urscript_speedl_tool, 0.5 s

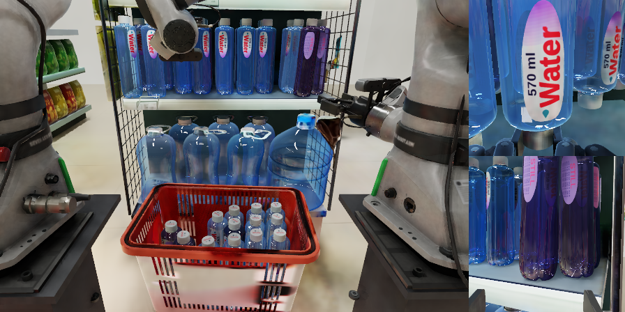R 287 176 873, -42 -11 90, 91 0 42, 89. L -173 -34 1017, -16 -12 98, -99 0 -17, 29. Camera 735, 0 39 92, 100 -1 0

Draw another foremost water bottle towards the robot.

speedl(in_tool([0.000, 0.000, 0.000, 0.00, 0.00, 0.00]), a=5) # right
rq_move(0) # right
speedl(in_tool([0.000, 0.000, 0.001, 0.00, 0.00, 0.00]), a=5) # left
rq_move(255) # left
